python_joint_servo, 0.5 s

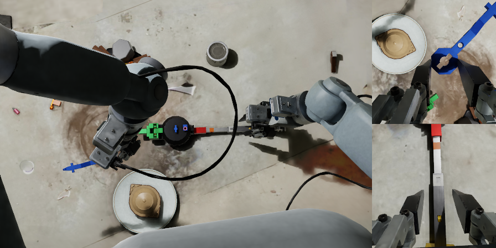R joints -57 48 -10 79 -7 -6 -51, 325 -166 50, 5 53 -85, 99 -10 0, 36. L joints -40 -78 117 -107 21 -38 45, 265 169 235, -22 33 -92, 64 76 12, 31. Camera 117 19 1204, 20 -3 -98, -14 -99 0
right.servo_j([-0.989, 0.841, -0.173, 1.384, -0.121, -0.097, -0.884])
right.gripper.move(0.036)
left.servo_j([-0.693, -1.365, 2.036, -1.869, 0.370, -0.658, 0.778])
left.gripper.move(0.031)

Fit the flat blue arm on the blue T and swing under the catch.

right.gripper.move(0.034)
left.servo_j([-0.621, -1.335, 1.976, -1.696, 0.115, -0.560, 0.818])
left.gripper.move(0.000)
